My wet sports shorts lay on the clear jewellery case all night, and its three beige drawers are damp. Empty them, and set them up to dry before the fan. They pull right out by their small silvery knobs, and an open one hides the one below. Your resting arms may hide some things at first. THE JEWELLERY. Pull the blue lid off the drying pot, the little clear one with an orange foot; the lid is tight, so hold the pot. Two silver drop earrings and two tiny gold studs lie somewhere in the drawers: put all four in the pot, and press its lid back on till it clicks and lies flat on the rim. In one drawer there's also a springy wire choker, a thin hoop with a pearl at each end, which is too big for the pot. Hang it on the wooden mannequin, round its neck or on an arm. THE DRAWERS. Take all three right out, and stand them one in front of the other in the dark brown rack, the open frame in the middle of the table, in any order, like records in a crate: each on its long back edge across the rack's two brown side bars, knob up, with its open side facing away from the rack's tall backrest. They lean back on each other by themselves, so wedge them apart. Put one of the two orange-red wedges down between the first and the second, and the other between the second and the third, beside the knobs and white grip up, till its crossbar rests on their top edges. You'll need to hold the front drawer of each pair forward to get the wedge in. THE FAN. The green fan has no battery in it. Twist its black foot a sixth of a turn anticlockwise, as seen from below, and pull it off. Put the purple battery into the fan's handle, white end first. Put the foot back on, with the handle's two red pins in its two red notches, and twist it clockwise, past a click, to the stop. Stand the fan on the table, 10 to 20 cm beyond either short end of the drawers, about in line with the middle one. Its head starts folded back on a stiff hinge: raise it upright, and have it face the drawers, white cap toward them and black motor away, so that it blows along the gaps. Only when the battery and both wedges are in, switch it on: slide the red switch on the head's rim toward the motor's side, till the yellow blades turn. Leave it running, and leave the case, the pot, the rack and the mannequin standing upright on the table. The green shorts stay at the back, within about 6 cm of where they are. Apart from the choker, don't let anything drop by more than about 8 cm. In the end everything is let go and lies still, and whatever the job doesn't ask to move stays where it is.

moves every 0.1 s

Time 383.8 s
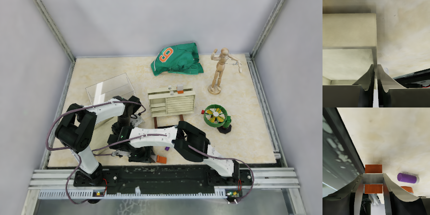C560 R483731312518598498511500599028 L438734339482597486561500421003

R524449509501502506490
R535446514501503508490
R550446519501507509490
R555448522501510510490
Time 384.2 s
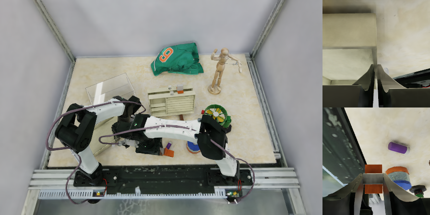C560 R494714318509600499517499599028 L438734339482597486561500421003

R547460522500517510490
R536470520498522510490
R521483522497531510490
R512491524496540509490
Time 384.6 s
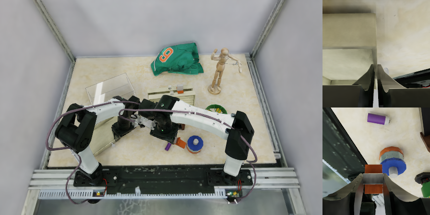C560 R506703327498600499539501592028 L438734339482597486561500421003

R508493530499543511490 L499487495499499502497
R506491535502542513490 L498474489497499503497
R511485546512537513490 L500462489499500502497
R515480556520533512490 L503455490501502501497
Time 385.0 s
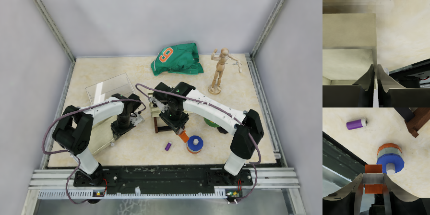C560 R511701337491600503569504573028 L438729339482597486561500421003

R520474562528527509490 L506450496511508501497
R525470566533522506490 L507447503519514502497
R528467565532517505490 L512443506529510499497
R530465565530513505490 L515440510534502495497
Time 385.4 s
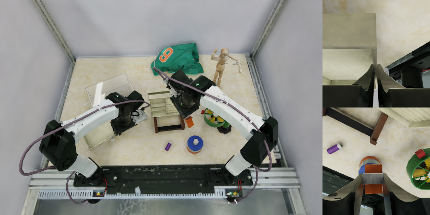C560 R521692355487594532585493553028 L444710339488599509551514415003

R534465565528512508490 L518442514536488488497
R537465564527512509490 L520445518536478482497
R540464564529514514490 L522450523533473477497
R540461565531515517490 L525452527532471473497
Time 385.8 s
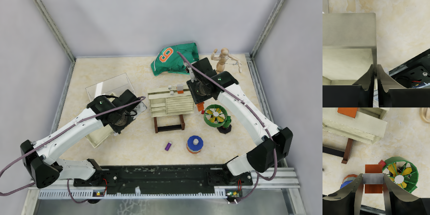C560 R537684371488584553593490536028 L449693340501592538566528430003

R542466561533516518490 L529449533533471469497
R543468559534516518490 L533444537536472467497
R537476548529513514490 L534441538538471465497
R530479541524511511490 L533438539539471463497
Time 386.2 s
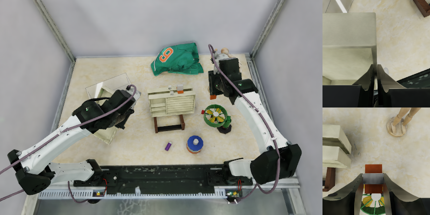C560 R555681382493569572599496514028 L456680344513576563586523455003

R513479532519506508490 L533442536536470459497
R500481524515502506490 L533445533532469456497
R493481518512499504490 L533454530527469454497
R493482515510499504490 L533462527522470452497
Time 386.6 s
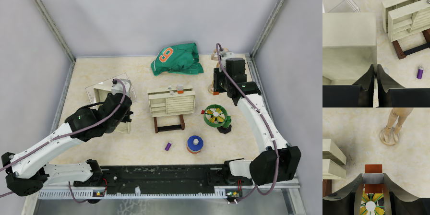C560 R558680386494563577599498510028 L463668349519552583598497480003

R494484514509499503490 L534468526518471450497
R494485513509500503490 L534468525516472448497
R495486512508500503490 L536468524514474446497
R496488510507500502490 L537470524513475445497
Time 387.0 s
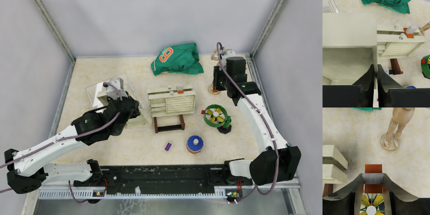C560 R557678388493559580599499510028 L472662353517536592591459499003

R497492506504500502490 L539476524510477444497
R497495503 L540481524508479444497
R498498501 L541484524507481442497
L542485523506483441497
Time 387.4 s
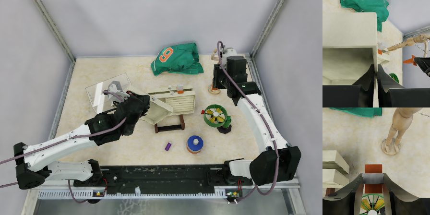C560 R557676389492557582600500510028 L482661358514527595564424512003

L542489522505485442497
L542492522505487443497
L538500520504489449497
L535507519504490455497
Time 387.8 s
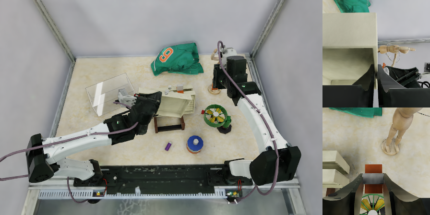C560 R557676389492557582600500510028 L493665363514522597527405517003

L527513515504492463497
L522516512504493470497
L514522509504495477497
L510525507503496482497
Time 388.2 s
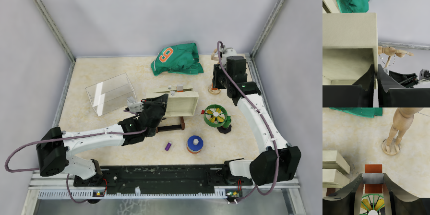C560 R557676389492557582599500510028 L499675366514521597509402520003

L505529505503497487497
L503531504502497491497
L502517504503497491497
L502504504503497490497
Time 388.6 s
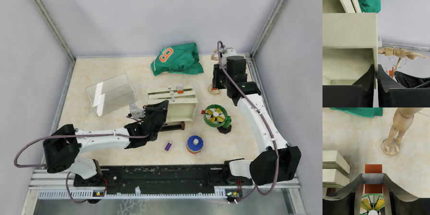C560 R557676389492557582599500510028 L499686366513523596509403522003

L502492504504497489497
L502490504504497490497
L501491504504497491497
L501492504504498492497
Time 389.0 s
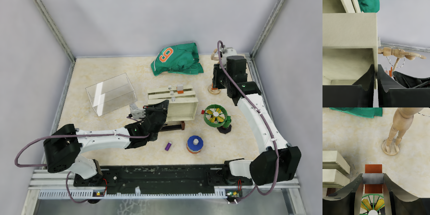C560 R557676389492557582599500510028 L500686366513522597505403522003

L501493504504498492497
L500494503503498494497
L501495502503498495497
L501494501502499496497
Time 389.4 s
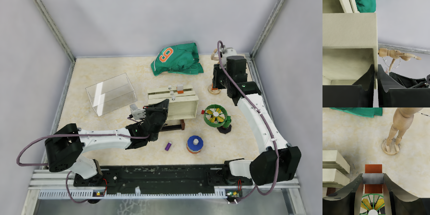C560 R557676389492557582599500510028 L500685367513519597501402519003

L500495501501499497497
L500498500
hold
hold
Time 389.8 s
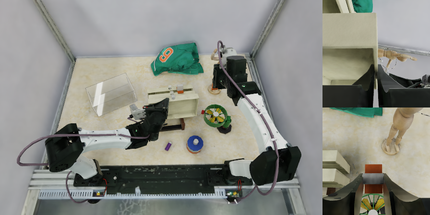C560 R557676389492557582599500510028 L500684367512518598498402519003

hold
R490498501499501501490 L501508499
R480496502498503503490 L501516499
R471493502497511502490 L502522499
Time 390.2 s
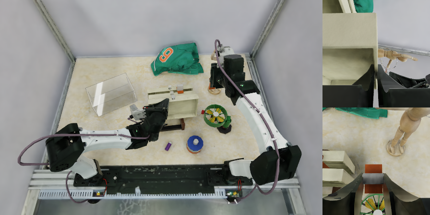C560 R551674389489557582599502512028 L500686367512519598498402519003

R471494501496520500490 L503524498500501499497
R459498500495516498490 L503520498500501499497
R449501499495509496490 L503515497
R449509494491503494490 L503507497
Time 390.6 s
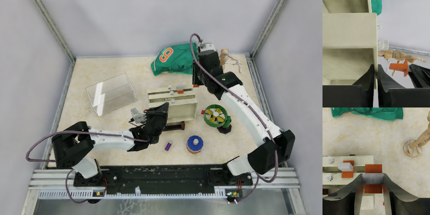C560 R531671390491559580600502509028 L500693367512519597499402520003

R453515489486500492490 L503503497
R468519489486501494490 L503502497
R481521489488502496490 L503502497
R497519491492504497490 L503502497
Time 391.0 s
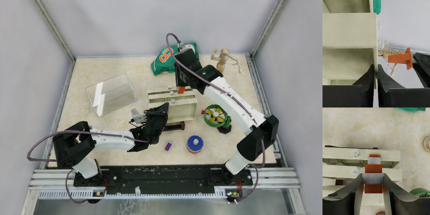C560 R517674387489568573599501514028 L500693367512519598498402519003

R505513495495504497490 L502502497
R507507499498504497490 L502502498
R507505501499504497490 L501502499
R506505501499504497490 L501502499
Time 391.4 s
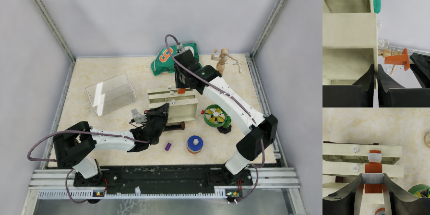C560 R517675386489569571599501513028 L500693367512518598497402519003

R506505501499504497490 L501502499
R506505501499503497490 L501502499
R505504501499502498490 L501502499
R503501501 L501502499
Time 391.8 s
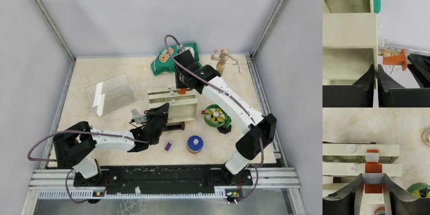C560 R518676386492570571599499511028 L500693367512518598497402519003

R502500501 L501502499
L501502499
L501502499
L501502499
L501502499
L501502499
L500502500
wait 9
R499509497
R499519495
